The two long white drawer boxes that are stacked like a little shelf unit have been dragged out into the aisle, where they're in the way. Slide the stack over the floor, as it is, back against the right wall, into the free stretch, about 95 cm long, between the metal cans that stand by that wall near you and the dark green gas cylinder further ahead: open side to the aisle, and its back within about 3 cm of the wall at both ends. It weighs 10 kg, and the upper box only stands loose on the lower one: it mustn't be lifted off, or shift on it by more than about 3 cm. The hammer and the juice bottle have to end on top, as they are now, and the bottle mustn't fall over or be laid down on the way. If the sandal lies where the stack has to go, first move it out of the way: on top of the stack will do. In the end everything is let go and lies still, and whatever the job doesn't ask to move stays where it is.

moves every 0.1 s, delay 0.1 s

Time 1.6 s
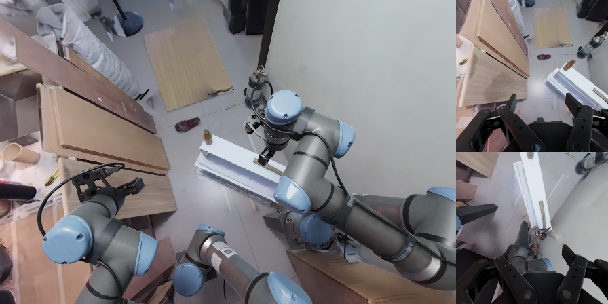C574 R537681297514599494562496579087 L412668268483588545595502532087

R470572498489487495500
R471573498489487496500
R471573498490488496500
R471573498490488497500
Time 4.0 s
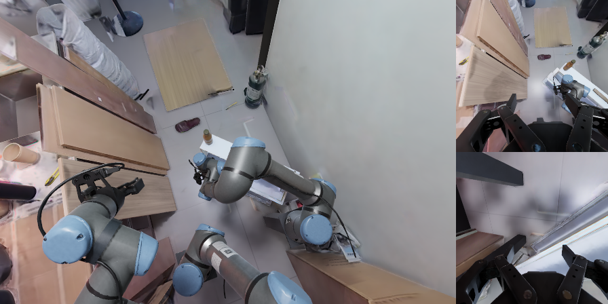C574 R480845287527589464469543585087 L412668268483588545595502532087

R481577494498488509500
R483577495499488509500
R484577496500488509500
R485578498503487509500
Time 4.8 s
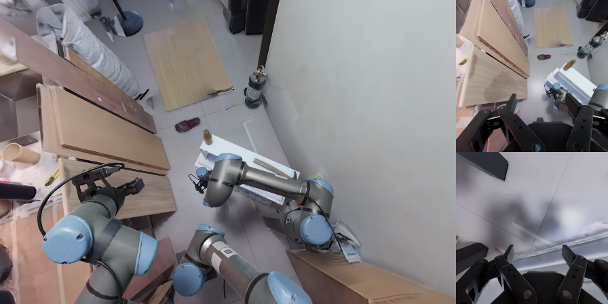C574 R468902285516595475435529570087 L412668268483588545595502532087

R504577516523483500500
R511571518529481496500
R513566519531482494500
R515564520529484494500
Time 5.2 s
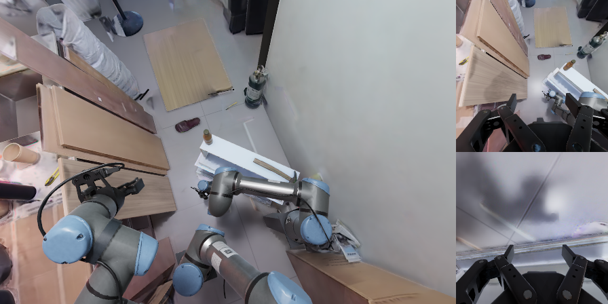C574 R469929291519598509420510559087 L412668268483588545595502532087

R515566522525487495500
R513555518515493496500
R510543513507497497500
R506529509
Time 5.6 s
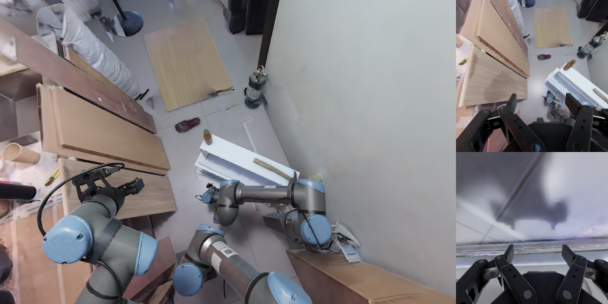C574 R474951299521590538413500548087 L412668268483588545595502532087

R506524508
R505517506
R505513505
R503507504
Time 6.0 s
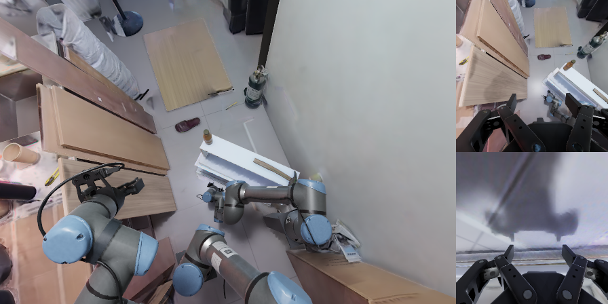C574 R475959301522590538413500548087 L412668268483588545595502532087

R502503502
hold
R502501501
R502501501
hold
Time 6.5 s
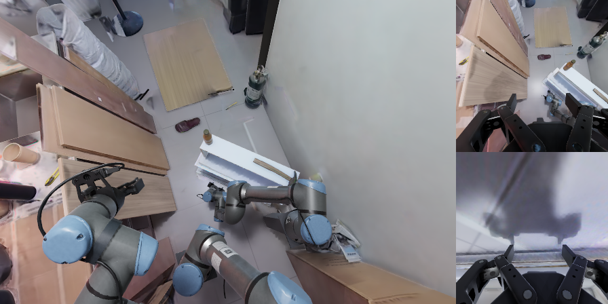C574 R475960302522590538413500548087 L412668268483588545595502532087

hold
hold
R502504503
R503508507
R504508508
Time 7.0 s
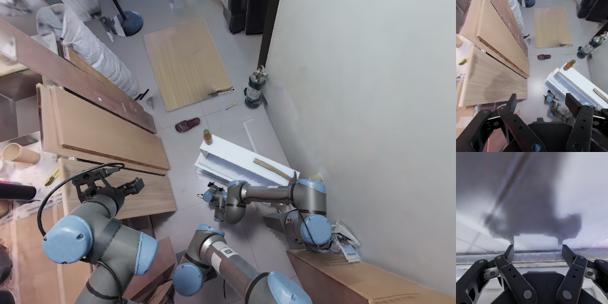C574 R476961303522590538413500548087 L412668268483588545595502532087

R504504507
R503501505
R502500505
R501500504
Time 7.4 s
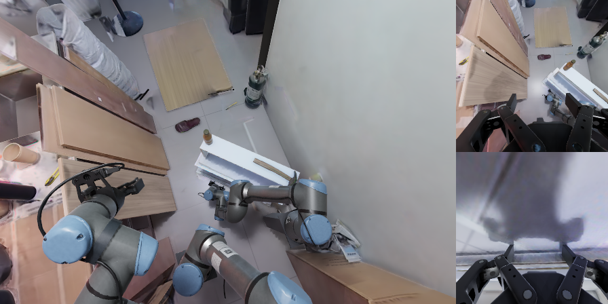C574 R477963305522590538413501548087 L412668268483588545595502532087

R501500504
R502500504
R503500506
R503500506500501501500
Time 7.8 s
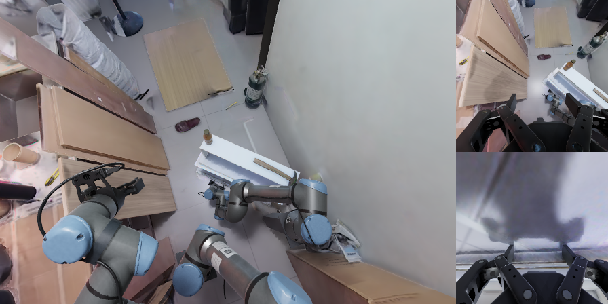C574 R477963306522590538412500548087 L412668268483588545595502532087

R504500506
R504500505500502500500
R504500505
R503500505
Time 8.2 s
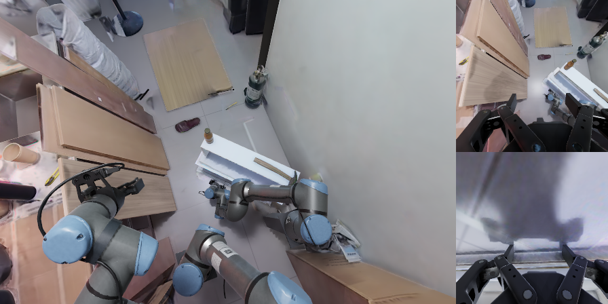C574 R478963308521590538413500549088 L412668268483588545595502532087

R503500505500502500500
R504500506
R504500506
R504500506
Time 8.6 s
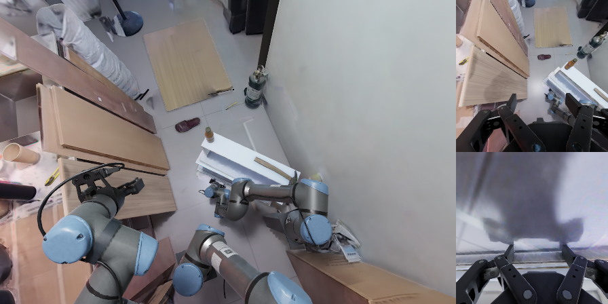C574 R479963309522590537414500551088 L412668268483588545595502532087

R504500505501501500500
R504500505
R504501505500502500500
R504501506
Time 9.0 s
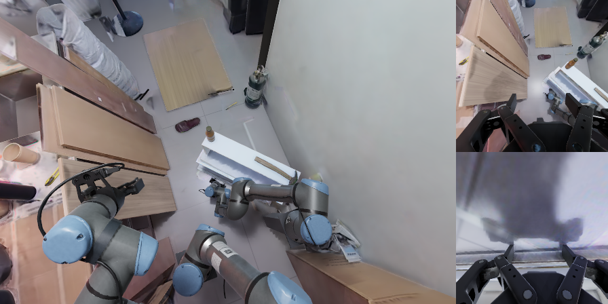C574 R479962311522590538414500551088 L412668268483588545595502532087

R505501506
R505500505501501499500
R505500505
R505500505501502499500
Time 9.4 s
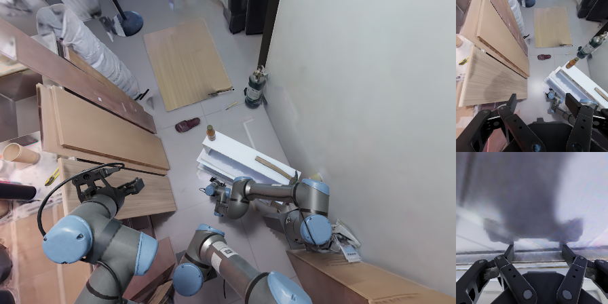C574 R480962312523590537415500552088 L412668268483588545595502532087

R505501505
R505501505
R505501505500501500500
R505500505
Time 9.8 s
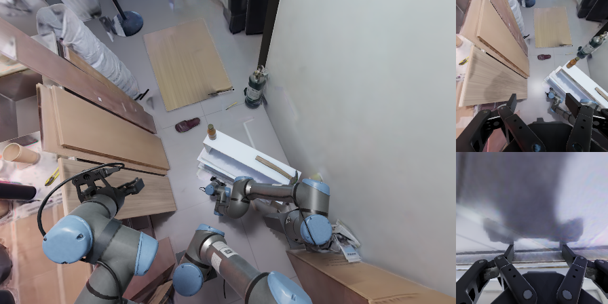C574 R480962314524590537416500554088 L412668268483588545595502532087

R505501505500502500500
R505501505
R504500506
R505500505500501500500
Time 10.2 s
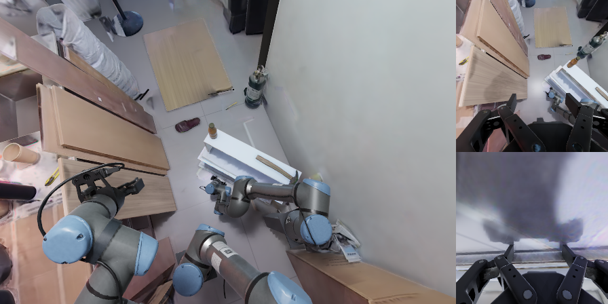C574 R481963315524590537416500555088 L412668268483588545595502532087

R504500505
R504500505500502500500
R503500505
R504500505
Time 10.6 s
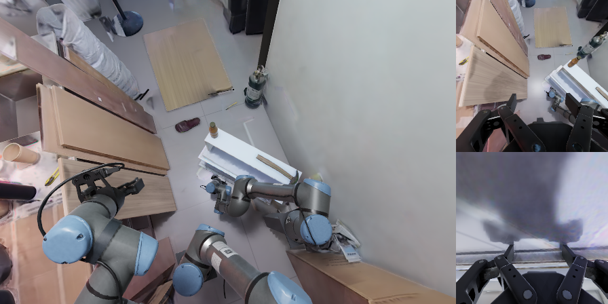C574 R482963317524590536417500556088 L412668268483588545595502532087

R504500505
R505500506500502500500
R505500505
R504501505
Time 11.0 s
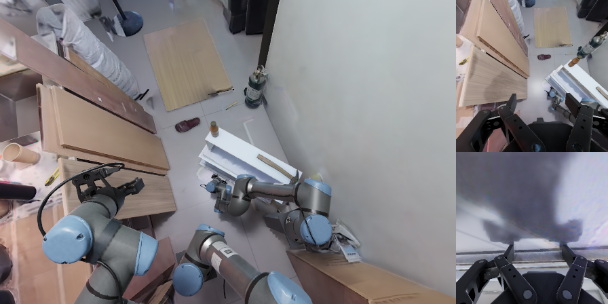C574 R483962319525590536418500557088 L412668268483588545595502532087

R504501505
R505501505500501499500
R505500505
R505500505500502499500
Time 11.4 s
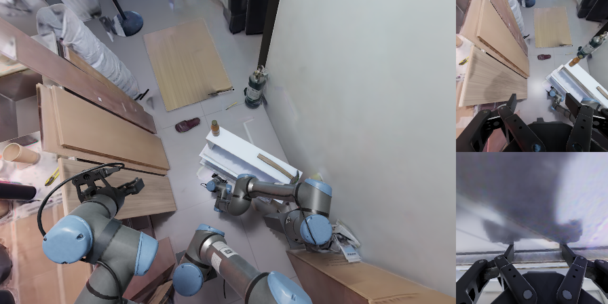C574 R484963320525590535418500558088 L412668268483588545595502532087

R505500505
R505501505
R505501505500501500500
R505501505
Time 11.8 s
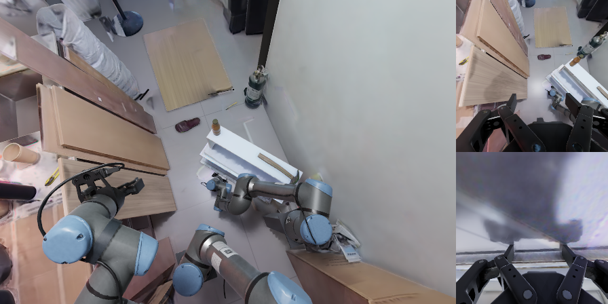C574 R484962321526590535419500559088 L412668268483588545595502532087

R505500505500502500500
R505500504
R505500505
R505500505501501500500
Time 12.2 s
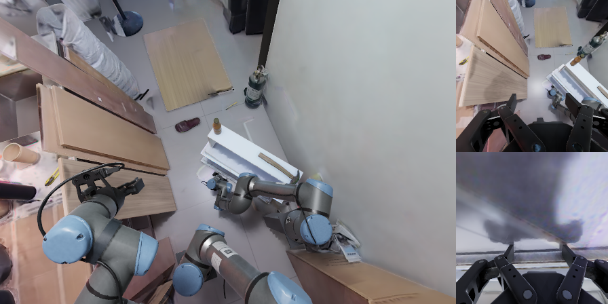C574 R486963323526590534420500560088 L412668268483588545595502532087

R504500505
R504500505501502500500
R505501505
R505501505
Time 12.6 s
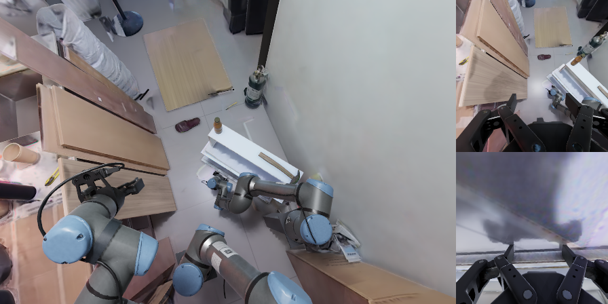C574 R486962324526590535421500561088 L412668268483588545595502532087

R505501505
R505500504
R504500502
R503500501
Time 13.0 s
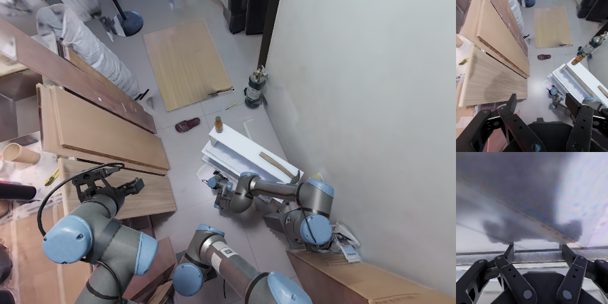C574 R487963326527590535421500561088 L412668268483588545595502532087

hold
hold
R501500503500502500500
R503500504
R504500505
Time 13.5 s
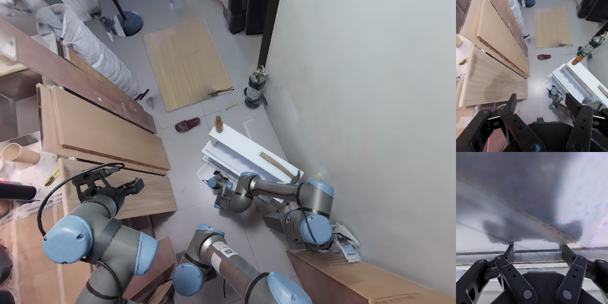C574 R488963326527590534422500562088 L412668268483588545595502532087

R505500505
R504499506500501499500
R504499506
R504500505500502500500
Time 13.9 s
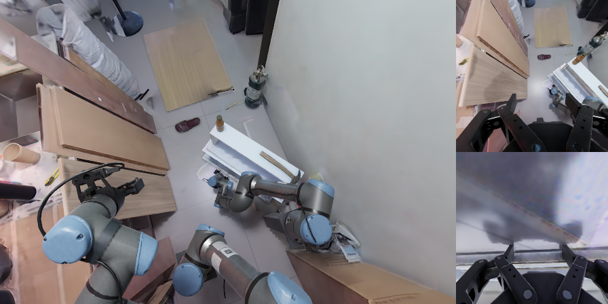C574 R489963327528590534422500563088 L412668268483588545595502532087

R505501505
R505501505
R506500505500502499500
R506500505
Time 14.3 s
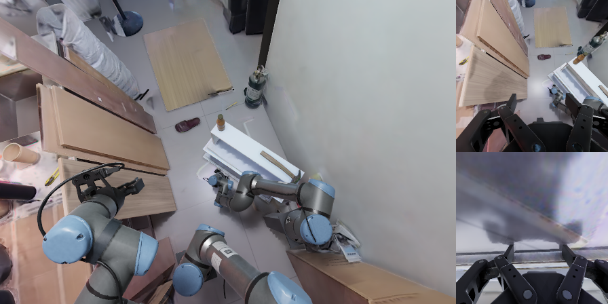C574 R489963329528590533423500564088 L412668268483588545595502532087

R506500505
R506501504
R506501504500501500500
R506501505
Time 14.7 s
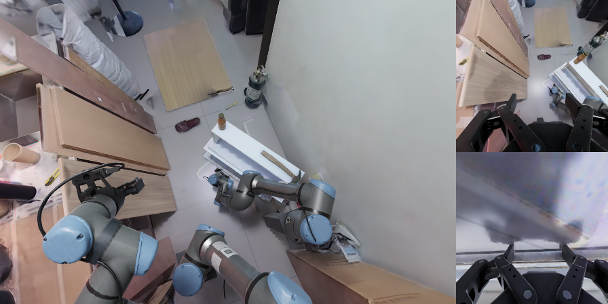C574 R490962330529590533424500565088 L412668268483588545595502532087

R506501505500502500500
R506501504
R507501504
R507501504501502500500
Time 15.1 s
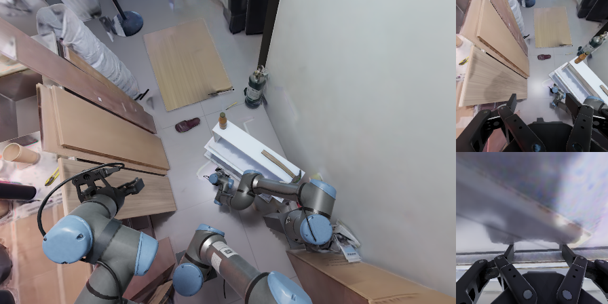C574 R491962332529590532425500566088 L412668268483588545595502532087

R507501504
R507500504
R507500504500501499500
R507500504
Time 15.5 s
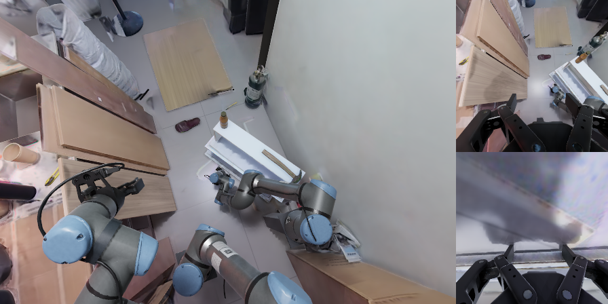C574 R493963333529590533426500567088 L412668268483588545595502532087

R505500505500502500500
R505500505
R506500505
R506500504500501499500
